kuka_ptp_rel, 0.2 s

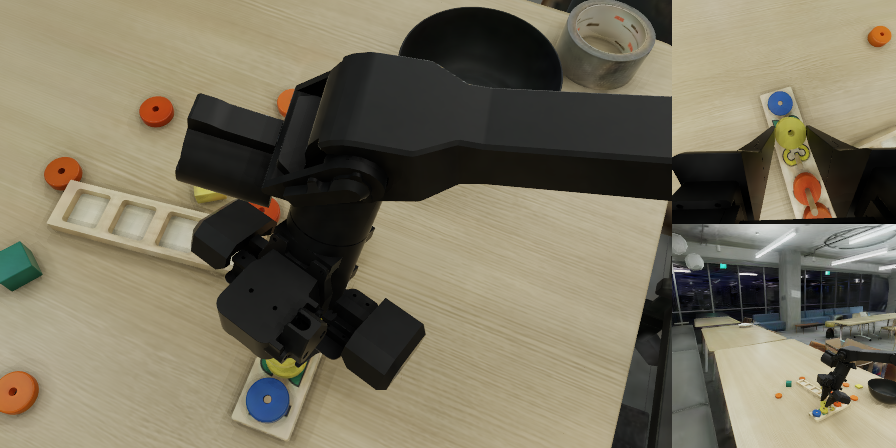R joints -8 136 125 -67 -24 -64, 513 -2 57, 24 38 -89, 85 -53 0, 33. Camera 456 129 549, 4 -44 -89, -100 -9 -1

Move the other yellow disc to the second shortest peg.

PTP_REL {A1 0.12, A2 0.14, A3 -0.41, A4 0.55, A5 -0.03, A6 -0.01}
GRIP(26.5)
